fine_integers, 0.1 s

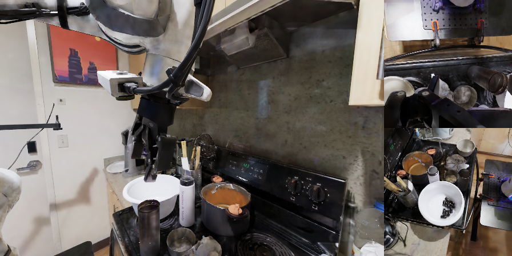R 263 -151 393, -19 26 -95, 8 96 25, 85. Camera 145 -452 518, 64 75 -12, 76 -65 0
26313,-15130,39262,-756,-29175,-3864,8520

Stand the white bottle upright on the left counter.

28823,-13270,37837,-592,-29276,-3712,8520
